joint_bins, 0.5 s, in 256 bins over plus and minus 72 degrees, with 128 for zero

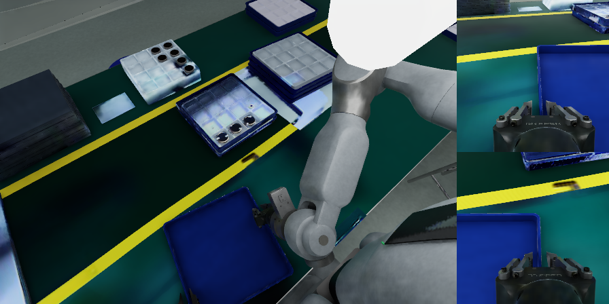R joints 5 87 -94 111 128 45 87, 312 20 22, 49 -10 -86, -20 -98 0, 25. L joints 94 -3 32 -118 -50 -38 -40, 251 328 19, 80 -17 -57, -20 -98 0, 25. Camera 185 235 760, 41 -31 -86, -61 -79 0

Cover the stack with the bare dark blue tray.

128 129 128 128 128 129 129 35 128 128 128 128 127 129 129 36
